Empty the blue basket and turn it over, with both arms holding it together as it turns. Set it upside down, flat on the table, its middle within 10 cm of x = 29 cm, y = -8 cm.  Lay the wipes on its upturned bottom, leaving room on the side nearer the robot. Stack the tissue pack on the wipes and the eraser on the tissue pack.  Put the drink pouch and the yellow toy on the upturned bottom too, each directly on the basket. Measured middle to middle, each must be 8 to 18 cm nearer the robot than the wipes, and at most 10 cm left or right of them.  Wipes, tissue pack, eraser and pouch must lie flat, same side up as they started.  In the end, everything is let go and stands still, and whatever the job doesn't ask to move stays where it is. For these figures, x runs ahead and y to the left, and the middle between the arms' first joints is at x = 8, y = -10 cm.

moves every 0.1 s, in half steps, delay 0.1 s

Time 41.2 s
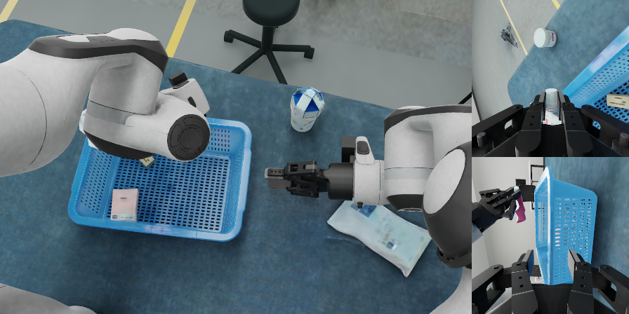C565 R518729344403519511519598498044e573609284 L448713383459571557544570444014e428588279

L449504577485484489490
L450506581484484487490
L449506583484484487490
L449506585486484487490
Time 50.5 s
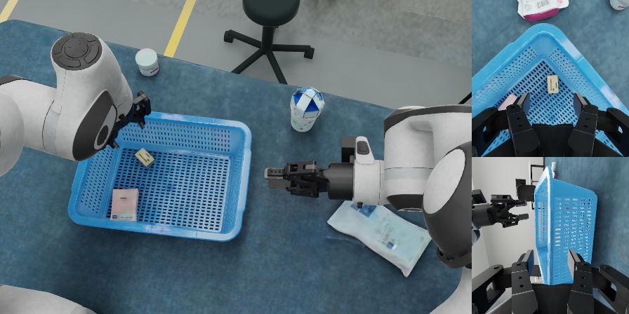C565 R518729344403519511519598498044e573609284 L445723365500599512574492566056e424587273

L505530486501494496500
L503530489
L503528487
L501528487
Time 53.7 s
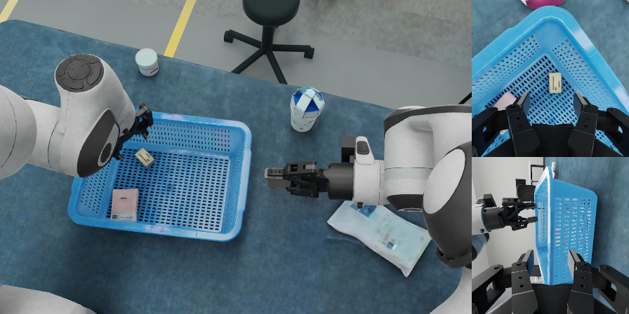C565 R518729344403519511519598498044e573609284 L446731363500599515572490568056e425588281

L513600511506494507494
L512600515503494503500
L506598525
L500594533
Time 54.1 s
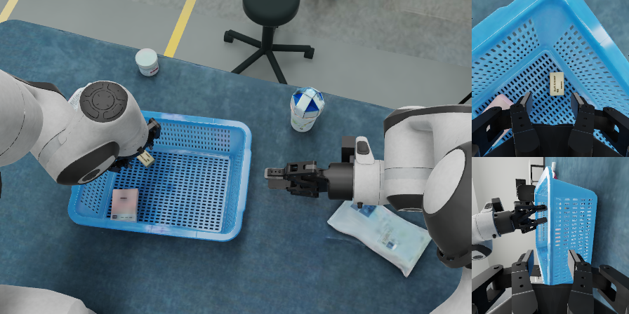C565 R518729344403519511519598498044e573609284 L448741362495598519572490569050e426591292

L498580533
L498570532
L499554527
L498542523e537530548
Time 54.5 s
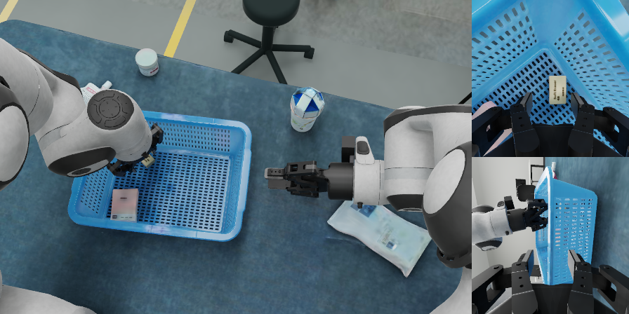C565 R518729344403519511519598498044e573609284 L448749364496598518571490570050e428595303

L495530520e533522533
L494522518
L496516516
L494514516
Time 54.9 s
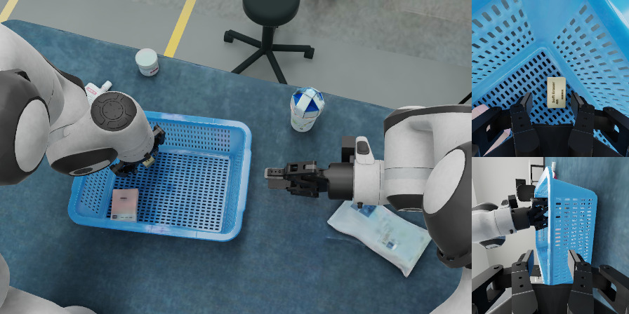C565 R518729344403519511519598498044e573609284 L449751365496598518570490570050e430597305

L492514517
L489514515
L489514515
L491514515
L491514515498502500460
L491514515498502500460
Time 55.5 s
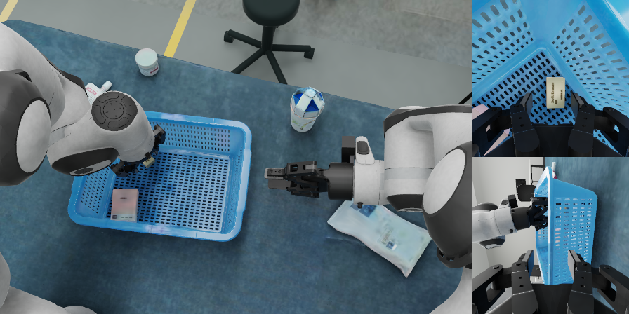C565 R518729344403519511519598498044e573609284 L449751365496598519570489571047e430597305

L491514513499504502460
L490516511499504502462
L490516511499504502470
L490516511499504502476
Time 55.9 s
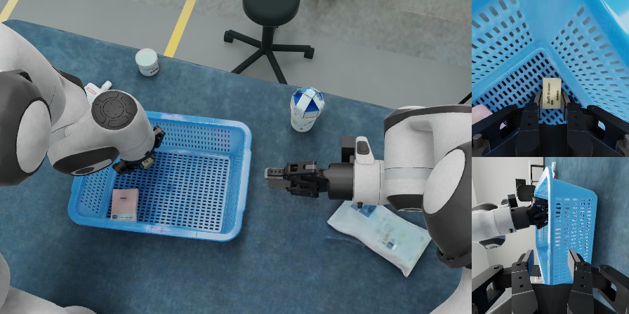C565 R518729344403519511519598498044e573609284 L449751365496598519570489571024e430597305

L490516511499504502476
L490516511499504502476
L490516511
L490516511
L490516511
L490516511
L490486511
L490454509
L484426496499510504490
L476400479500518506490
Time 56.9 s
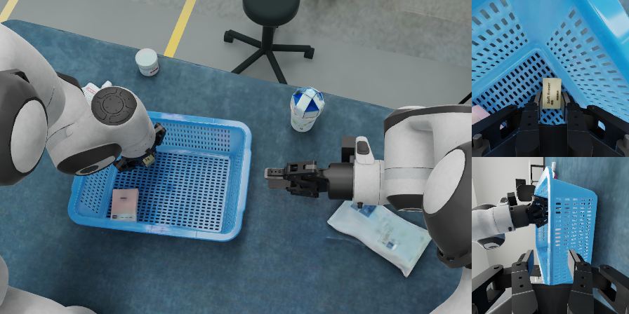C565 R518729344403519511519598498044e573609284 L450749367498598518571489570024e429595302

L468400456499532511490
L464412439498542515490
L463432427498548515490
L466446422496550516490
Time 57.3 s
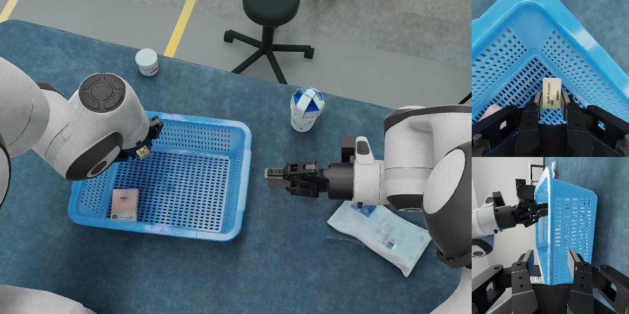C565 R518729344403519511519598498044e573609284 L448737364498598518582491556024e426590289

L468456421495552514490
L472458421493552512490
L473458418485550508490
L472454414478548503490
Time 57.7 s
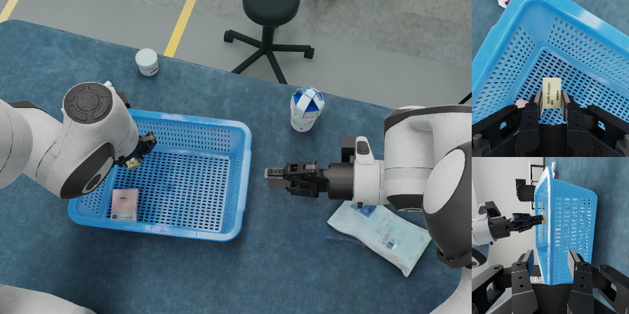C565 R518729344403519511519598498044e573609284 L445733355497599516594498533024e423587275

L477454415473546501490
L481454416472546497490
L485478423476538496490
L489498433480530495490
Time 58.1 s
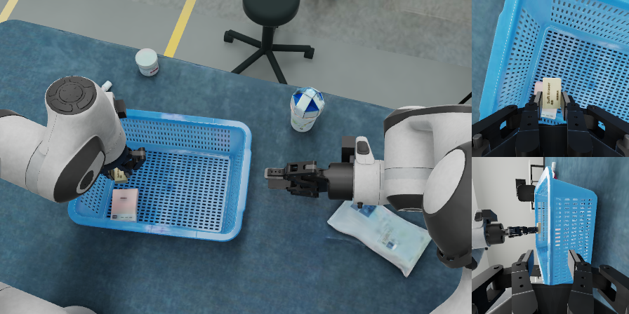C565 R518729344403519511519598498044e573609284 L441728345498600504599501512024e417586264

L492514442484522496490
L496524458487514497490
L499524471491508498490
L501524481494506500490
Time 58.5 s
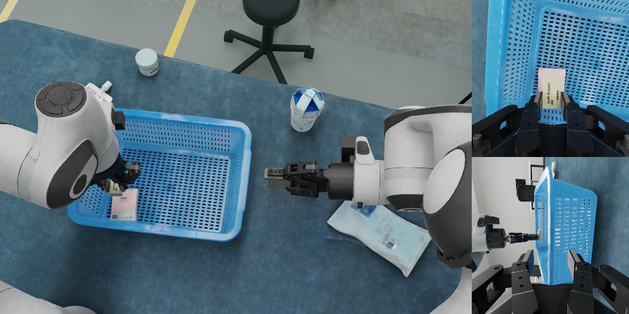C565 R518729344403519511519598498044e573609284 L440730340500600499600500504024e414587262

L501524489
L502526493
L500528494
L500528494
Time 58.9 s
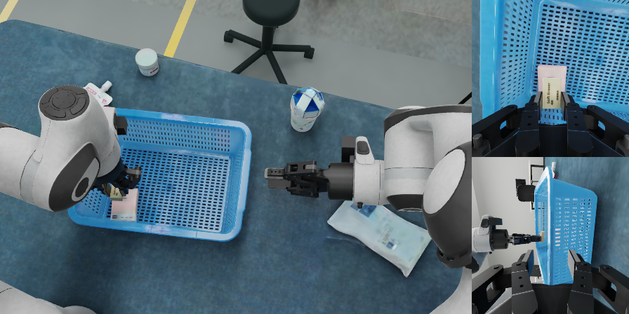C565 R518729344403519511519598498044e573609284 L440733339499600498600501503024e415587265

L500522494
L501514496
L503508495
L503504497
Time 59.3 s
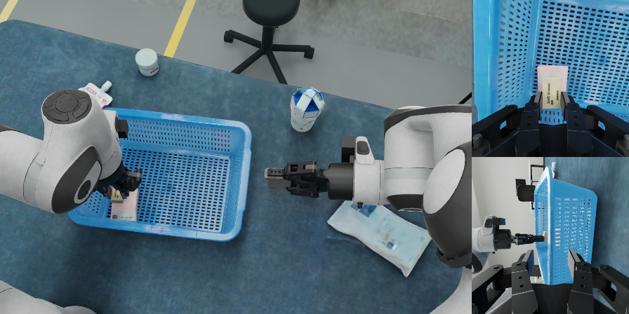C565 R518729344403519511519598498044e573609284 L440735339499600497600501503024e416586268

L503504497
L501504498
L501504498
L501504498
L501504498
L501504498
L501504496
L501502498
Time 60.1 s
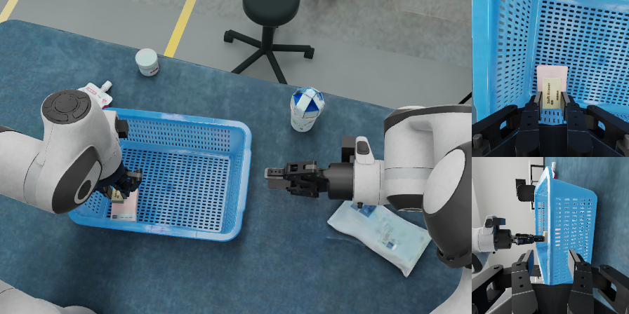C565 R518729344403519511519598498044e573609284 L440735338500600497600500502024e416586268

hold
hold
hold
L501522498500504500490
L501544498500506500490
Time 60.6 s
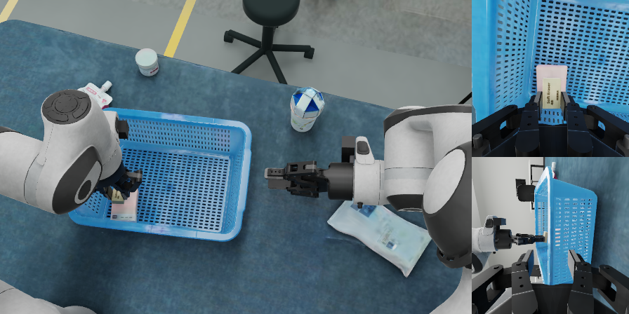C565 R518729344403519511519598498044e573609284 L440736339500600497600500502024e417587270

L500554494500506500490
L499556494
L497544495
L498532499
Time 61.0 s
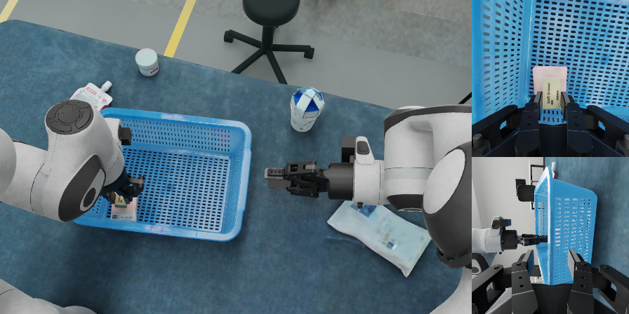C565 R518729344403519511519598498044e573609284 L440742338500600498600499499024e420587277

L499518502498502500526
L499508504498502500526
L501502506500502500526
L502498508500500500518
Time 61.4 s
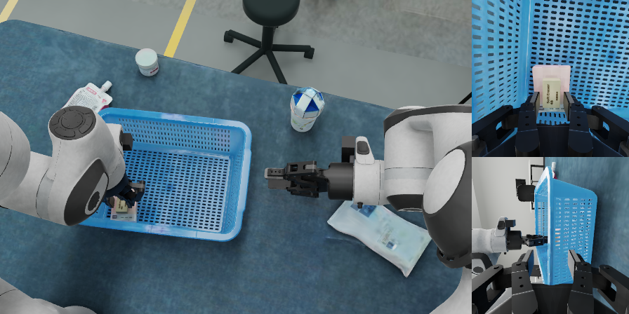C565 R518729344403519511519598498044e573609284 L440745337500600497600500499040e422588281

L501498506500500500510
L501498506
L501500504
L501500504
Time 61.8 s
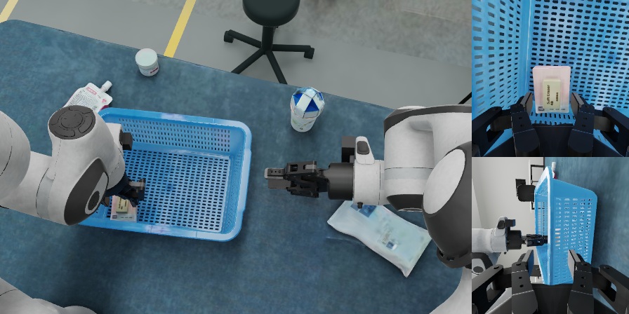C565 R518729344403519511519598498044e573609284 L440745337500600497600500499050e423588281

L503500503
L503500503
L503500503
L501500504
L501500504
L505500505500500502520
L512500505500500502520
L514500507500500502529
L516500506500500502521
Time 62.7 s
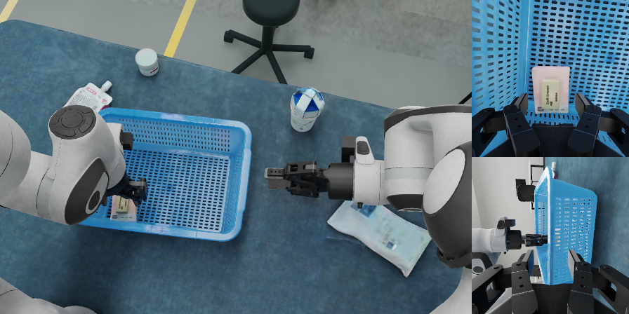C565 R518729344403519511519598498044e573609284 L440745338500600497600499498069e423588281

L514510505492500508513
L511520503485500512505
L509530502478498518500
L507534502473498523500
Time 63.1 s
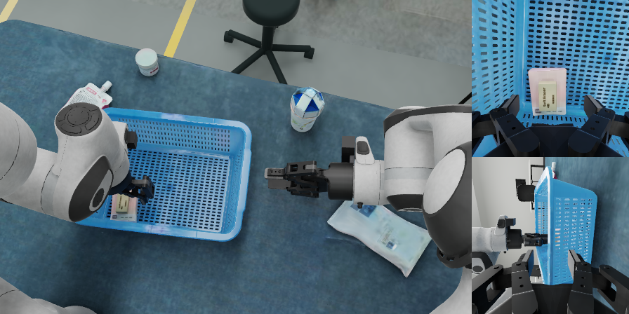C565 R518729344403519511519598498044e573609284 L441746338498600494600502497082e425588284

L507536502478498520500
L504538501485498514500
L501532498490496511500
L499524494494496508500
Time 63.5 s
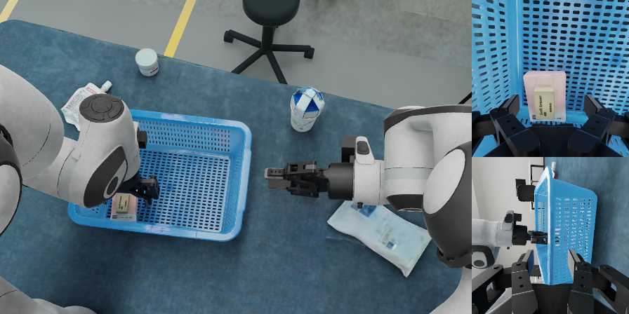C565 R518729344403519511519598498044e573609284 L442751338492599486600508495082e430591291

L501514498495496505500
L506506500499496504500
L506502500
L506500500
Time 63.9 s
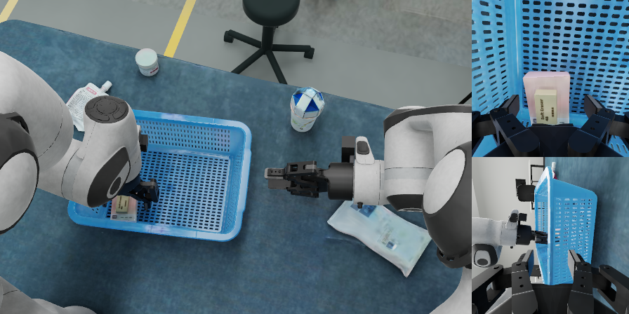C565 R518729344403519511519598498044e573609284 L441753338490598485599509495082e432592294

L506500500
L506500500
L506500500
L506500500
L506500500499496502460
L502500501499498502460
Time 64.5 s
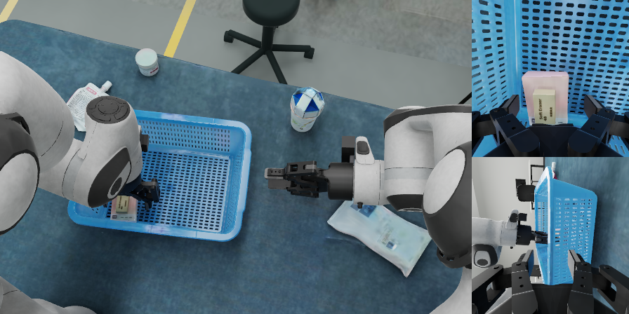C565 R518729344403519511519598498044e573609284 L442753338490598485599510497079e432592294

L500500500498498500460
L496500499498498500460
L496500499498498500460
L496500499498498500460
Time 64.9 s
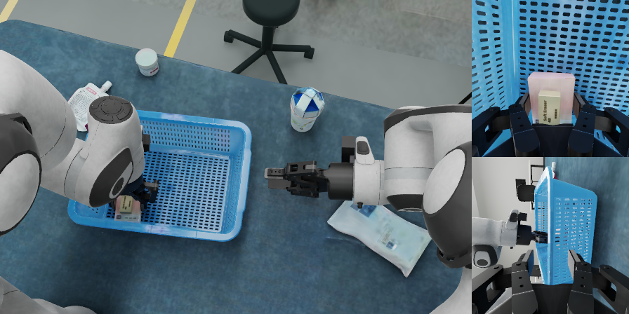C565 R518729344403519511519598498044e573609284 L443753338490598485599510497046e432592294

L493500498498498500460
L493500498498498500460
L493500498498498500460
L493500498
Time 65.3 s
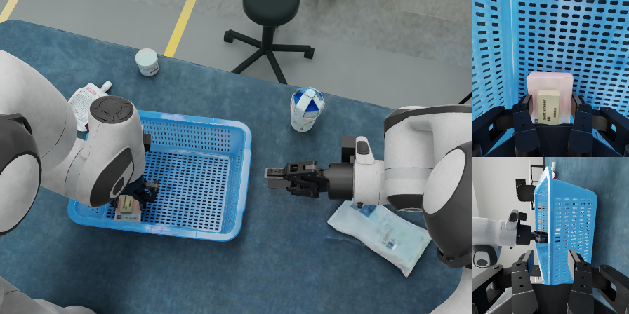C565 R518729344403519511519598498044e573609284 L443753338490598485599510497045e432592294

L493500498
L493500498
L493500498
L495468497
L497436497
L498390499
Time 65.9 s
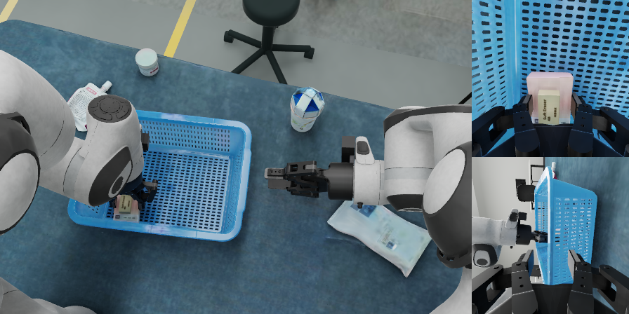C565 R518729344403519511519598498044e573609284 L441752338489598483599510497045e430591291

L499350502
L480334518503502497490
L458332529505504495490
L437372537506506492490
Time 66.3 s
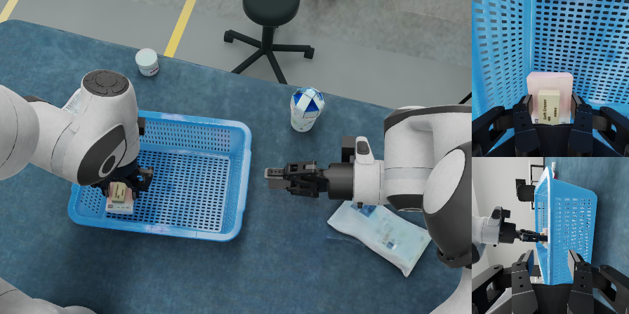C565 R518729344403519511519598498044e573609284 L439733341488598482599512498045e421587277

L426414541504510491490
L422450540499514490490
L443476527498514492490
L444486533497516495490
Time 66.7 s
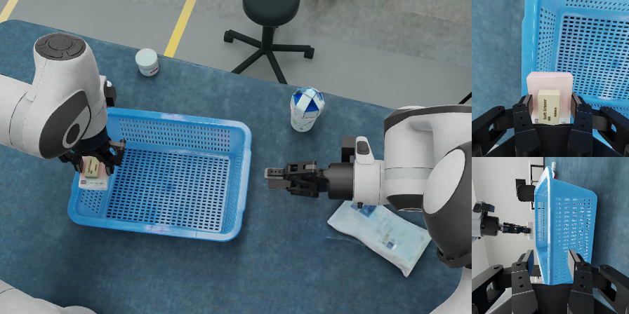C565 R518729344403519511519598498044e573609284 L428722348491599485600508497045e414587266

L442490539497516495490
L432490548497518495490
L444492541497514497490
L439492542497514497490
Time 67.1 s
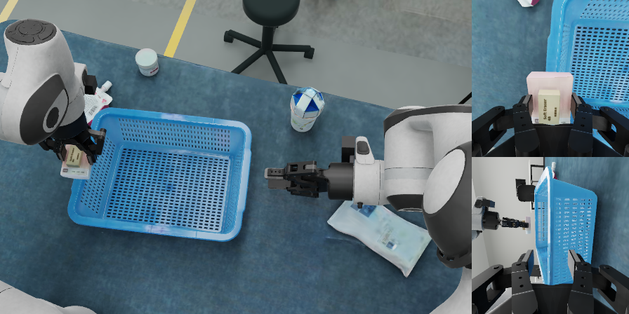C565 R518729344403519511519598498044e573609284 L419721354493599486600506493045e413587269

L437492545497516497490
L428492551497518495490
L442494541497514495490
L441494544495514495490
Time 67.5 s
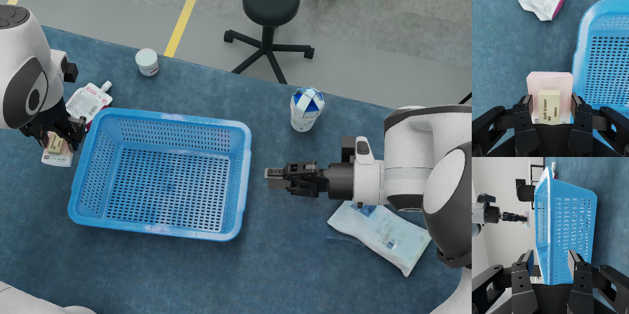C565 R518729344403519511519598498044e573609284 L409720360493599486599505489045e413587273

L442496548494514493490
L436494555496516493490
L451496543496512493490
L451514543496512493490
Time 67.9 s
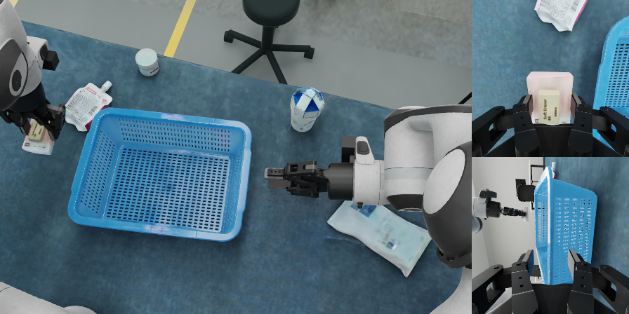C565 R518729344403519511519598498044e573609284 L399719367494599486599504485045e415588280

L453532543496512493490
L452544545496514493490
L460540539499512494490
L473546534501510496490
